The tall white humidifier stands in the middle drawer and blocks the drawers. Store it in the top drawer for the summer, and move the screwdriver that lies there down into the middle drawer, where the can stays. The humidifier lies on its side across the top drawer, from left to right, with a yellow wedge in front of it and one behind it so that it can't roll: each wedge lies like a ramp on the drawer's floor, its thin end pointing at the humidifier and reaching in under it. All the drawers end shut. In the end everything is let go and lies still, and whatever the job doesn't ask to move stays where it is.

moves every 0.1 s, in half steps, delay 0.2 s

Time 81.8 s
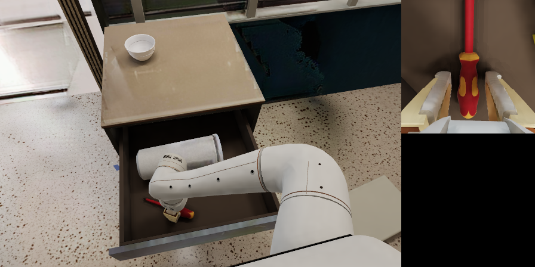C555 R477721317500600499468499405051e544597277

R502502500500502500460
R502502500500500500464
R500502500500500500480
R500500500500500500480
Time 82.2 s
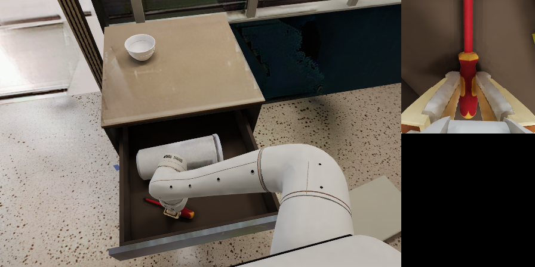C555 R478721317500600499467499406021e544597277

R502500500500500500480
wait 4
R502468500
R504434499502498498490
R522406492506490501490
R544398484506482501490
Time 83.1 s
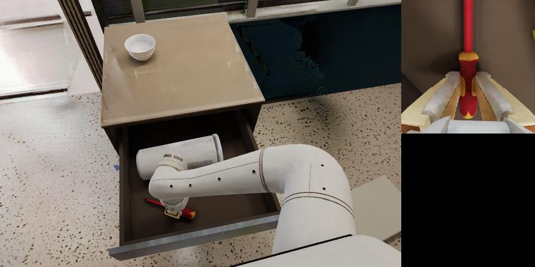C555 R479716317502600499468500405021e547596273

R564406474508480502490
R574420465510480502490
R574442465510484500490
R563458469508490502490
